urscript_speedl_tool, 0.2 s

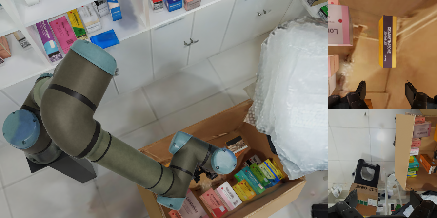R 201 725 -194, 44 88 20, -45 1 89, 88. L 134 1187 233, -13 97 20, -53 -24 82, 68. Camera 1853, 0 93 35, 100 0 0

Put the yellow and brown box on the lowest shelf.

speedl(in_tool([0.000, 0.000, 0.000, 0.00, 0.00, 0.00]), a=5) # right
rq_move(0) # right
speedl(in_tool([0.120, 0.012, 0.228, -0.42, 0.73, -0.09]), a=5) # left
rq_move(59) # left
